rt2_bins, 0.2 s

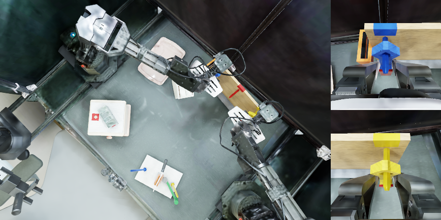R 262 -206 130, 61 -8 -79, -14 -99 -1, 22. L 289 14 130, 62 -10 -78, -15 -99 1, 22. Camera -29 -15 885, 11 10 -99, 69 -72 0

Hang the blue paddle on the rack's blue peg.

0 128 128 128 128 128 128 110 128 128 128 128 128 130 110
